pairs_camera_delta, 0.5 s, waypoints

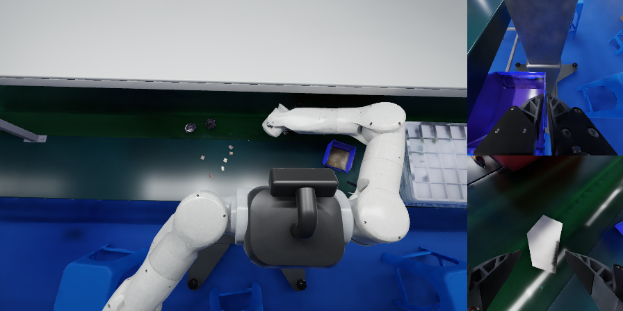R 242 -144 1061, 35 -11 93, 69 70 -18, 80. L -40 306 1040, 58 23 78, -2 96 -27, 3. Camera 1030, 1 -26 -96

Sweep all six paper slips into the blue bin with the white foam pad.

R: position x=+0 y=+9 z=+25 rotation rx=-0.3 ry=+0.1 rz=-0.2 | L: position x=+0 y=+0 z=+0 rotation rx=+0.0 ry=+0.1 rz=-0.1 grip=-3
